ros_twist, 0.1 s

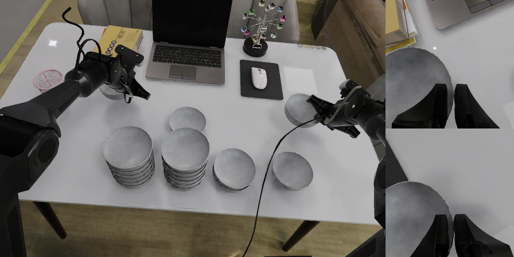R 451 -418 103, 53 -10 -84, -55 -80 -25, 6. L 524 162 102, 52 -10 -85, -43 -89 -16, 7. Camera -9 1 691, 56 -5 -83, 2 -100 7

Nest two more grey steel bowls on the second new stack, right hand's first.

right_twist: {linear: {x: -0.001, y: -0.005, z: 0.002}, angular: {x: 0.00, y: 0.00, z: 0.00}}
right_gripper: {position: 0.000}
left_twist: {linear: {x: 0.005, y: 0.007, z: -0.004}, angular: {x: 0.00, y: 0.00, z: 0.00}}
left_gripper: {position: 0.000}
